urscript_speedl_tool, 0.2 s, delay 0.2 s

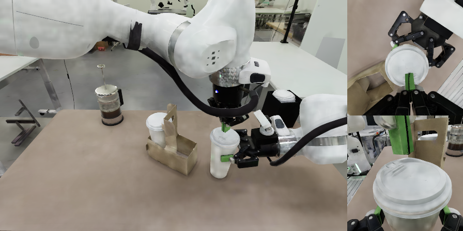R 151 453 445, -98 18 5, 5 0 100, 78. L 155 357 438, 15 98 10, 55 0 -83, 0. Camera 569, 0 58 81, 100 -1 0

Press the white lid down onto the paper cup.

speedl(in_tool([0.000, 0.001, 0.002, 0.00, 0.00, 0.00]), a=5) # right
rq_move(15) # right
speedl(in_tool([0.003, -0.008, 0.040, 0.00, 0.00, 0.00]), a=5) # left
rq_move(255) # left
